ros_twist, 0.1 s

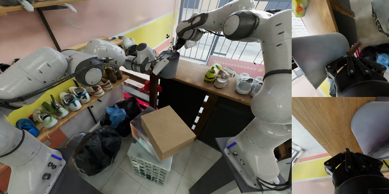R 834 -301 145, 35 31 -89, -59 81 5, 0. L 664 -155 55, 41 -42 -81, -40 71 -58, 0. Camera -235 0 624, 73 -3 -69, -6 -100 -2

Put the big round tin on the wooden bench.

right_twist: {linear: {x: 0.000, y: 0.000, z: 0.000}, angular: {x: 0.00, y: 0.00, z: 0.00}}
right_gripper: {position: 0.000}
left_twist: {linear: {x: 0.003, y: -0.005, z: -0.001}, angular: {x: 0.00, y: 0.00, z: 0.00}}
left_gripper: {position: 0.000}
